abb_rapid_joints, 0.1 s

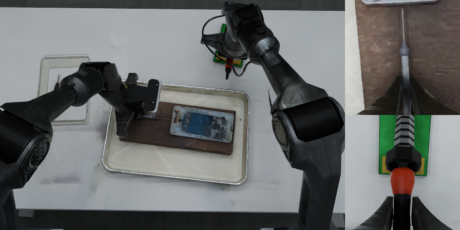R joints 16 121 -98 -6 58 32, 463 -183 96, 23 -5 -97, -22 -97 0, 19. L joints -26 117 -73 -27 45 89, 321 56 36, -4 -30 -95, -99 15 0, 7. Camera -4 -27 904, 35 0 -94, -1 -100 0
T_ROB_R: MoveAbsJ [15.7,120.9,-97.9,-6.1,58.3,32.4], vmax, fine, tool0;
T_ROB_R: g_MoveTo 19.0;
T_ROB_L: MoveAbsJ [-26.0,117.2,-72.6,-26.8,45.4,89.4], vmax, fine, tool0;
T_ROB_L: g_MoveTo 6.6;

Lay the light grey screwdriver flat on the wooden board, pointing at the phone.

T_ROB_R: MoveAbsJ [15.5,121.9,-99.3,-5.9,58.9,32.3], vmax, fine, tool0;
T_ROB_R: g_MoveTo 0.0;
T_ROB_L: MoveAbsJ [-26.0,117.2,-72.6,-26.8,45.5,89.5], vmax, fine, tool0;
T_ROB_L: g_MoveTo 0.0;
